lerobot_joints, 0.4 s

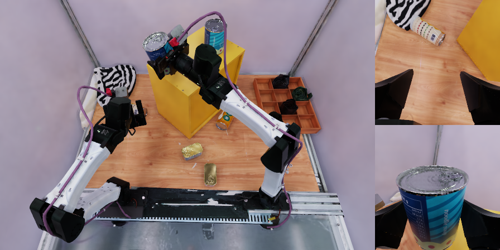R joints 47 105 110 5 -6 -9, 382 124 473, 58 79 17, 77 -61 18, 85. L joints -20 53 51 -34 -24 -19, 282 270 230, 83 14 -54, 18 -98 3, 89. Camera -176 7 939, 51 3 -86, 2 -100 -2
{"right_j1.pos": 47.4, "right_j2.pos": 105.1, "right_j3.pos": 109.8, "right_j4.pos": 5.1, "right_j5.pos": -6.5, "right_j6.pos": -9.3, "right_grip.pos": 96, "left_j1.pos": -19.7, "left_j2.pos": 53.3, "left_j3.pos": 51.4, "left_j4.pos": -34.3, "left_j5.pos": -24.0, "left_j6.pos": -18.6, "left_grip.pos": 100}

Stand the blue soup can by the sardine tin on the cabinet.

{"right_j1.pos": 39.2, "right_j2.pos": 104.6, "right_j3.pos": 88.9, "right_j4.pos": 42.2, "right_j5.pos": -7.4, "right_j6.pos": 2.1, "right_grip.pos": 76, "left_j1.pos": -56.2, "left_j2.pos": 65.1, "left_j3.pos": 53.9, "left_j4.pos": -52.0, "left_j5.pos": -45.7, "left_j6.pos": -54.4, "left_grip.pos": 100}
